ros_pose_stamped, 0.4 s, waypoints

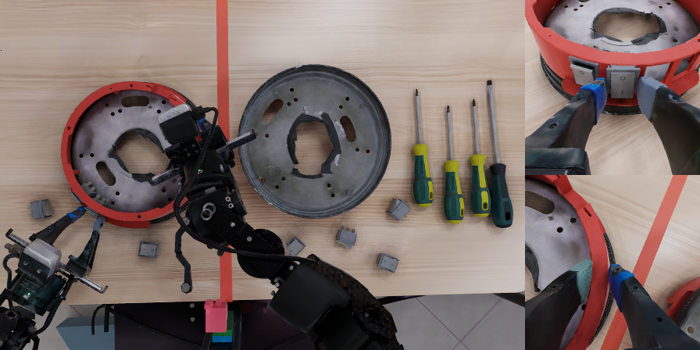R 375 40 70, 65 21 -73, 39 -92 8, 13. L 238 202 61, 78 -50 -37, -53 -85 2, 24. Camera 296 -39 808, 0 -4 -100, -2 -100 4
right_pose: {position: {x: 0.3754, y: 0.0395, z: 0.0699}, orientation: {x: -0.910, y: -0.198, z: -0.363, w: 0.037}}
right_gripper: {position: 0.0133}
left_pose: {position: {x: 0.2381, y: 0.2020, z: 0.0609}, orientation: {x: 0.795, y: -0.225, z: 0.539, w: 0.162}}
left_gripper: {position: 0.0242}

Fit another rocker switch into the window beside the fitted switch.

right_pose: {position: {x: 0.3667, y: 0.0368, z: 0.0602}, orientation: {x: -0.916, y: -0.200, z: -0.346, w: 0.034}}
right_gripper: {position: 0.0000}
left_pose: {position: {x: 0.2385, y: 0.2026, z: 0.0597}, orientation: {x: 0.794, y: -0.226, z: 0.540, w: 0.163}}
left_gripper: {position: 0.0359}
